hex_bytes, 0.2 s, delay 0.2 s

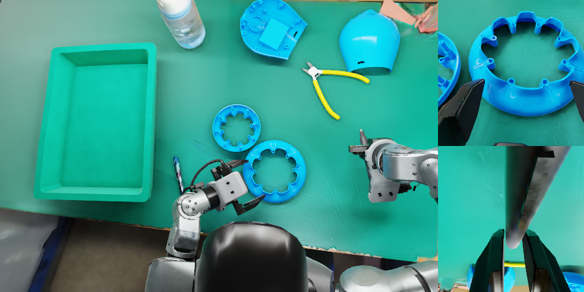R 207 785 84, -6 97 24, -100 -5 -4, 14. L -32 823 22, 76 55 34, 41 -1 -91, 81. Camera 851, -13 98 12, 99 13 0

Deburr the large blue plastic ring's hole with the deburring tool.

8138577D97B58878CFFFF7F3803805800800800001
